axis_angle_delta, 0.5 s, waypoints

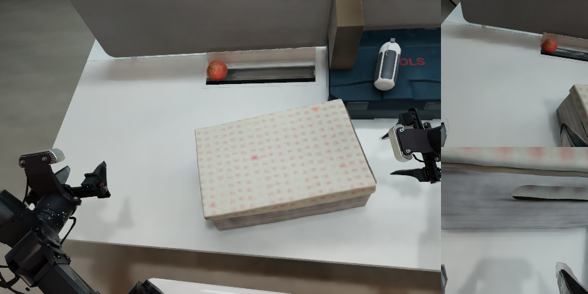R 391 -237 118, 4 67 -74, 95 20 22, 87. L 231 410 330, 90 7 -43, 12 -99 9, 84. Camera -4 -14 879, 46 22 -86, 12 -97 -19

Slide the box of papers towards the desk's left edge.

right position: 1.3 1.8 -2.7; rotation: -0.07 0.98 0.21 11.0
left position: 0.0 0.0 0.0; rotation: -0.23 0.52 0.82 0.1; gripper: 8.5
